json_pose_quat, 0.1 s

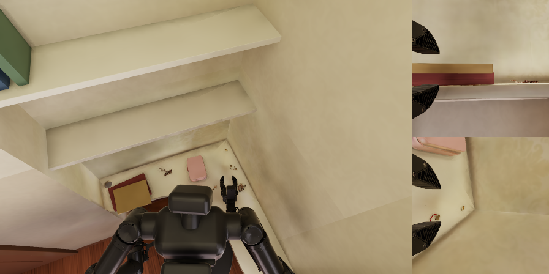R 331 -191 130, 92 -1 -38, 1 -100 5, 48. L 132 361 26, 98 19 11, 10 5 -99, 46. Camera -134 -50 1417, 51 0 -86, 1 -100 1
{"right": {"position": [0.331, -0.191, 0.130], "rotation": [0.017, 0.831, 0.019, 0.556], "gripper": 0.048}, "left": {"position": [0.132, 0.361, 0.026], "rotation": [0.583, -0.508, 0.434, -0.463], "gripper": 0.046}}

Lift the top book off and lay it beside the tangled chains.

{"right": {"position": [0.331, -0.199, 0.133], "rotation": [0.014, 0.833, 0.002, 0.552], "gripper": 0.049}, "left": {"position": [0.131, 0.363, 0.026], "rotation": [0.584, -0.511, 0.433, -0.458]}}
